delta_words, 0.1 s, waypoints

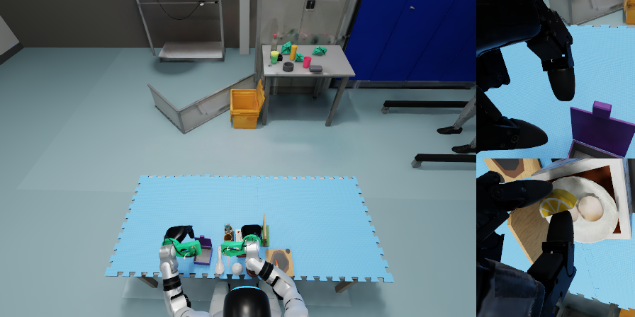R 15 1040 376, 2 100 -5, -24 5 97, 18, tips -2 71 132, -3 98 132, -43 38 56. L -240 1001 366, 19 98 1, -23 6 -97, 32, tips 10 -67 133, 8 -103 134, -38 -38 66. Camera 1182, -2 77 64, 100 3 0

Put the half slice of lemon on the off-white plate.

R up 5 away 10 tipaway 2 close 18t500500500i500500500 L left 1 up 1 near 1 tipaway 1 open 7t500498500i500501500
